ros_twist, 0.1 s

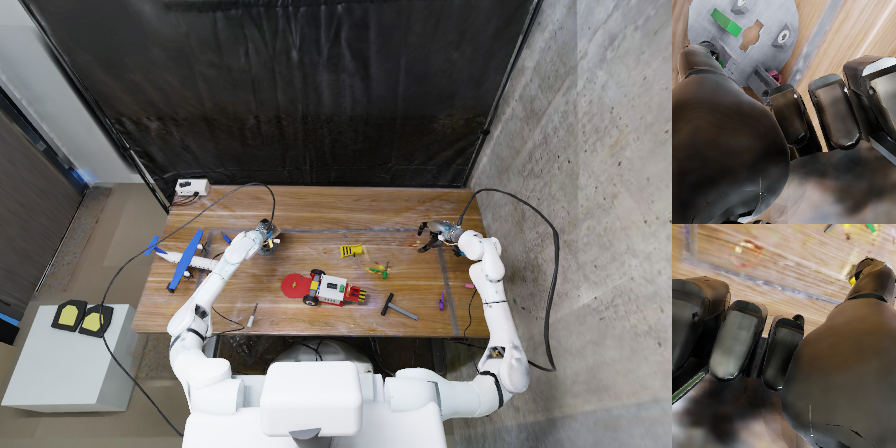R 554 -377 249, -4 34 -94, -98 16 10, 65, tips -35 -124 241, -33 -202 243, -7 -144 142, 13 -146 138, 32 -150 128. L 681 222 35, 6 25 -96, 97 -24 0, 53, tips -38 138 234, -39 204 235, -12 152 144, 5 158 133, 24 162 123. Camera -106 -29 1373, 55 -2 -83, -2 -100 2

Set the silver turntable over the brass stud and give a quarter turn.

right_twist: {linear: {x: 0.000, y: 0.000, z: 0.000}, angular: {x: 0.00, y: 0.00, z: 0.00}}
right_gripper: {position: 0.068}
right_thumb: {thumb_x: 0.000, thumb_y: 0.000, thumb_z: 0.000}
right_index: {index_x: 0.000, index_y: 0.000, index_z: 0.000}
right_middle: {middle_x: 0.000, middle_y: 0.000, middle_z: 0.000}
right_ring: {ring_x: 0.000, ring_y: 0.000, ring_z: 0.000}
right_little: {little_x: 0.000, little_y: 0.000, little_z: 0.000}
left_twist: {linear: {x: 0.004, y: -0.002, z: 0.009}, angular: {x: -0.02, y: -0.02, z: -0.01}}
left_gripper: {position: 0.010}
left_thumb: {thumb_x: 0.000, thumb_y: 0.000, thumb_z: 0.000}
left_index: {index_x: 0.000, index_y: 0.000, index_z: 0.000}
left_middle: {middle_x: 0.000, middle_y: 0.000, middle_z: 0.000}
left_ring: {ring_x: 0.000, ring_y: 0.000, ring_z: 0.000}
left_little: {little_x: 0.000, little_y: 0.000, little_z: 0.000}
